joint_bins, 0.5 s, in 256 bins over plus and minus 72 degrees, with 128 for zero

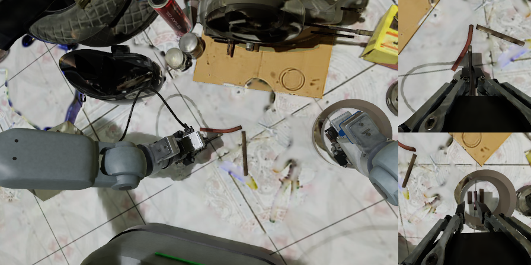R joints 3 31 -91 92 72 -28 2, 357 -302 87, 13 14 -98, 69 -72 -1, 26. L joints 7 -58 98 -89 -74 9 -22, 308 34 19, 24 -39 -89, -84 -55 1, 9. Camera 334 -150 864, 0 24 -97, 14 -96 -24

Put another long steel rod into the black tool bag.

131 129 124 128 130 130 128 64 123 136 123 114 128 136 125 0
